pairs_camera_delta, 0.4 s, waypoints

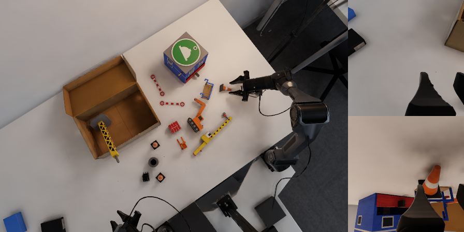R 282 -134 1086, -69 5 72, -11 98 -18, 43. L -211 378 830, -67 -31 68, 54 -83 15, 35. Camera 1088, 0 -16 -99

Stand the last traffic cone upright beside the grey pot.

R: position x=-24 y=-1 z=+26 rotation rx=+0.6 ry=+0.9 rz=+0.1 grip=-1 | L: position x=+0 y=+0 z=+0 grip=+1
